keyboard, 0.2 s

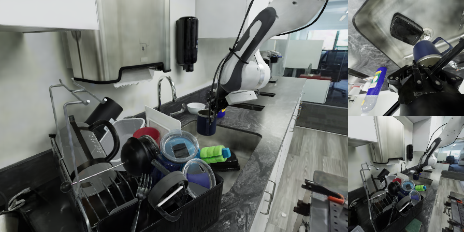R 186 312 881, -21 90 39, -89 0 -45, 7. Camera 586, 0 35 94, 100 0 0

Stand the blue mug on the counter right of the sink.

> d50 r3 w30 e3 x7
